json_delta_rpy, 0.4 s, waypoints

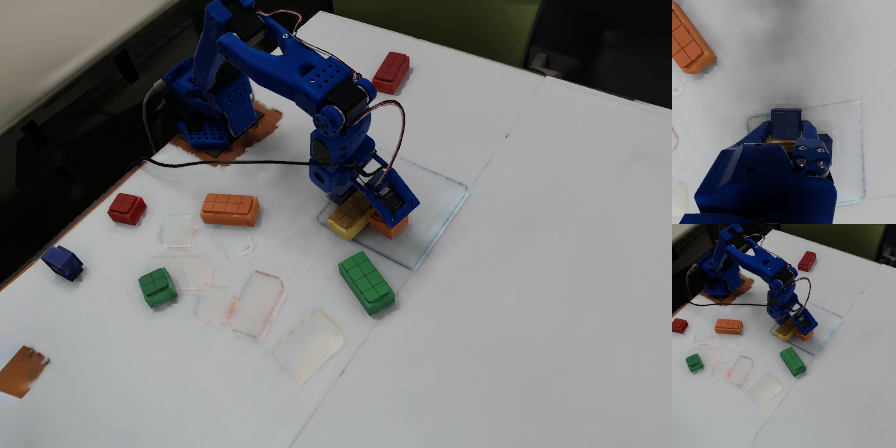R 207 -10 27, -24 4 -97, 9 100 1, 30. Camera 515 -321 536, -44 41 -80, 78 62 -11

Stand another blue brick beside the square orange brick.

{"arm": {"position": {"x": 0.6, "y": -0.1, "z": -1.3}, "rotation": {"roll": 0.0, "pitch": 0.2, "yaw": 0.0}, "grip": 0.37}}
